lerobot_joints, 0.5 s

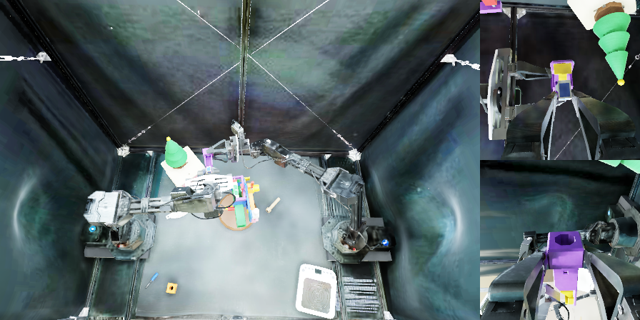R joints -38 24 -10 -76 -48 161, 251 118 343, -14 99 0, 0 0 -100, 35. L joints 1 6 -18 46 103 94, 169 114 372, 70 10 -70, -14 99 0, 13. Camera -217 19 1256, 44 -1 -90, 1 -100 2
{"right_j1.pos": -38.4, "right_j2.pos": 23.7, "right_j3.pos": -10.2, "right_j4.pos": -76.1, "right_j5.pos": -47.5, "right_j6.pos": 160.9, "right_grip.pos": 56, "left_j1.pos": 1.3, "left_j2.pos": 5.5, "left_j3.pos": -17.8, "left_j4.pos": 46.2, "left_j5.pos": 103.4, "left_j6.pos": 93.9, "left_grip.pos": 20}

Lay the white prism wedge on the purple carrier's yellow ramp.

{"right_j1.pos": -38.4, "right_j2.pos": 23.8, "right_j3.pos": -10.2, "right_j4.pos": -76.0, "right_j5.pos": -47.6, "right_j6.pos": 160.8, "right_grip.pos": 0, "left_j1.pos": 1.2, "left_j2.pos": 5.0, "left_j3.pos": -15.0, "left_j4.pos": 45.9, "left_j5.pos": 101.7, "left_j6.pos": 92.2, "left_grip.pos": 0}
